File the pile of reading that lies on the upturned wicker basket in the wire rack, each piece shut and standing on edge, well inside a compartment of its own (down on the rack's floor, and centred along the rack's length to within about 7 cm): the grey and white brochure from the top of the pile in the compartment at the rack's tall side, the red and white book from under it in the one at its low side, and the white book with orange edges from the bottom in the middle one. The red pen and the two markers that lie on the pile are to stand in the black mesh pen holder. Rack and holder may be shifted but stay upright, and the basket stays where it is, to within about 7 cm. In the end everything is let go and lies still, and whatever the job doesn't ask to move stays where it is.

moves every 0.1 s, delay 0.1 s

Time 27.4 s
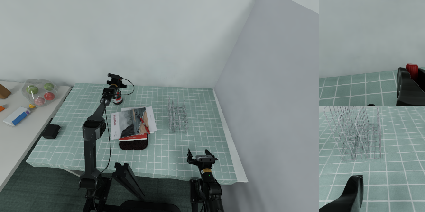C552 R565695322492533594599512505100 L429680456506533594598516488013

L493469506512499500490
L492470506512499500490
L492470506512499500490
L494469505511499500490
L496469503509499500490
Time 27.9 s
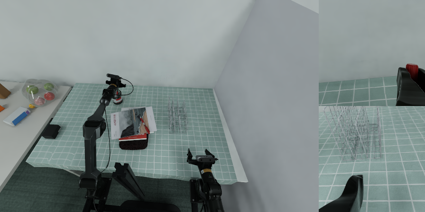C552 R565695322492533594599512505100 L427680459505528596598516490013

L499469501508500500490
L499469500508500500490
L499470499507500501490
L499470499507500501490
L499473499507500500490
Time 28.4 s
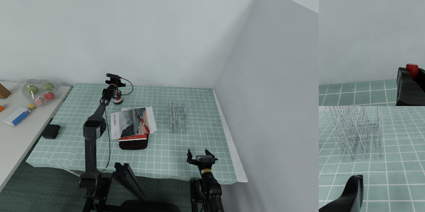C552 R565695322492533594599512505100 L426678460505526596598516491013

L499477499506500500490
L500483499504500500490
L500491499
L500498499
hold
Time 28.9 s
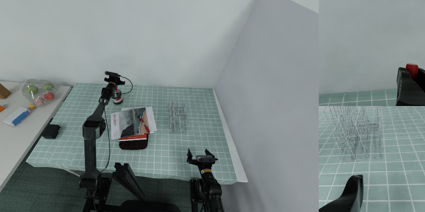C552 R565695322492533594599512505100 L426672459505521598598517492013

hold
L500503500
L500503500
L500503500
L500502500
L500502500
L500502500
L500502500
L496506499500499497490
L493510498501498495490
L486516496503496490490
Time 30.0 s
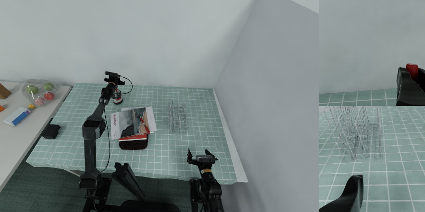C552 R565695322492533594599512505100 L426673459505521598598516492013

L480517494505494487490
L478520491506493486490
L479522490506493487490
L486524489505495491490
L493523490504497494490
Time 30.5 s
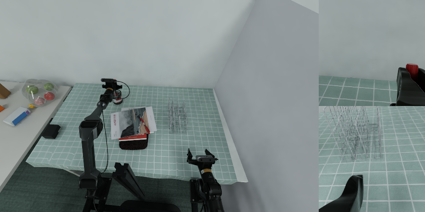C552 R565695322492533594599512505100 L418683456500518598600501500013

L498517492503499497490
L501512494
L501514494
L502515494
L501512495
